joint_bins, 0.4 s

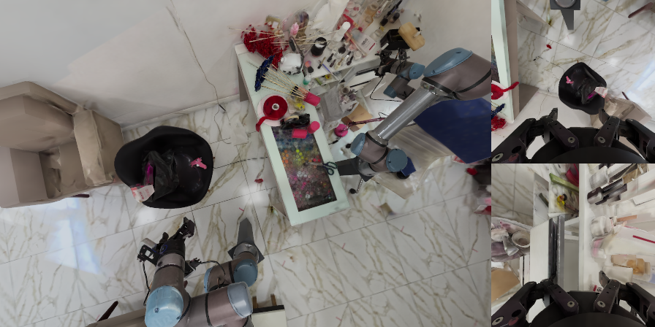R joints 23 -46 112 -192 -56 52, 516 -975 -3, 70 -23 -68, 65 -20 73, 87. L joints 72 -126 112 -103 -81 -16, 378 534 428, 48 0 -88, -1 100 0, 88. Camera 361 221 1114, 8 -6 -99, -58 -81 0

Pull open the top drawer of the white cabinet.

121 123 140 125 132 120 255 128 128 128 128 128 128 255
